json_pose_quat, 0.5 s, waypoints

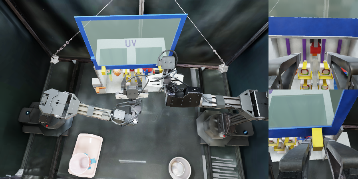R 195 -109 341, 85 7 -52, 9 -100 1, 16. L 177 28 289, 100 9 0, 9 -100 2, 44. Camera -192 -4 1000, 39 2 -92, 6 -100 1
{"right": {"position": [0.195, -0.109, 0.341], "rotation": [0.016, -0.871, -0.041, -0.490], "gripper": 0.016}, "left": {"position": [0.177, 0.028, 0.289], "rotation": [0.025, -0.704, -0.039, -0.708], "gripper": 0.044}}

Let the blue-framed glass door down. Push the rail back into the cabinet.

{"right": {"gripper": 0.000}, "left": {"position": [0.153, 0.024, 0.285], "rotation": [0.028, -0.705, -0.031, -0.708], "gripper": 0.045}}
